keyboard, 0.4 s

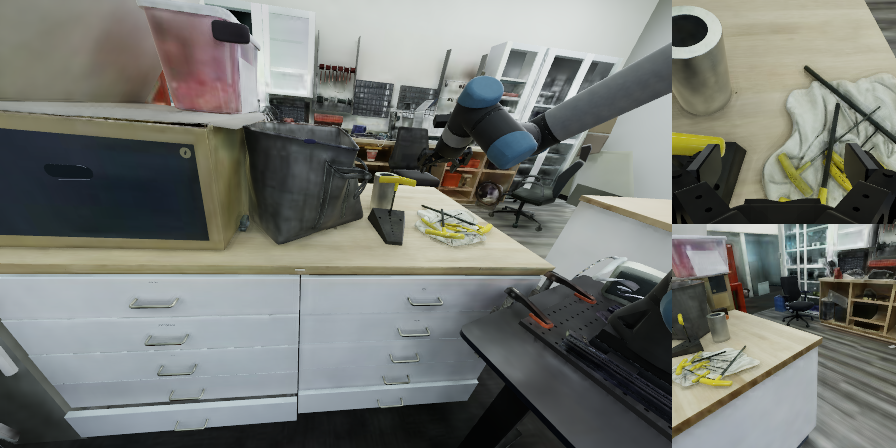R 345 151 748, 14 73 67, 99 -12 -8, 85. Camera 386, 4 45 89, 100 -9 0

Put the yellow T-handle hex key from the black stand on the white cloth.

> a38 f20 s28 i9 q1 j3
